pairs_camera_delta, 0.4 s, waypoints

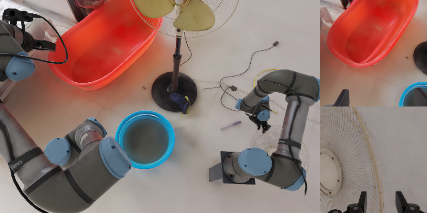R 779 183 1564, 22 78 59, -39 -48 79, 44. L -472 -236 822, 1 -10 100, 100 7 0, 88. Camera 1544, 1 -41 -91

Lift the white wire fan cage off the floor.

R: position x=+0 y=+3 z=+2 rotation rx=+0.1 ry=+0.6 rz=+0.2 grip=+1
